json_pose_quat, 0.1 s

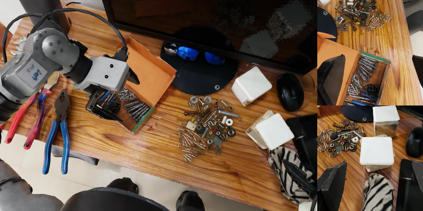R 251 -262 119, 58 62 -53, 72 -69 -2, 78. L 252 102 148, -7 -70 -71, -100 8 2, 79. Camera 110 -4 669, 27 8 -96, 28 -96 0
{"right": {"position": [0.251, -0.262, 0.119], "rotation": [0.200, -0.806, -0.340, -0.442], "gripper": 0.078}, "left": {"position": [0.252, 0.102, 0.148], "rotation": [0.287, 0.629, -0.678, 0.252], "gripper": 0.079}}

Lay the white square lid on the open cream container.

{"done": true}
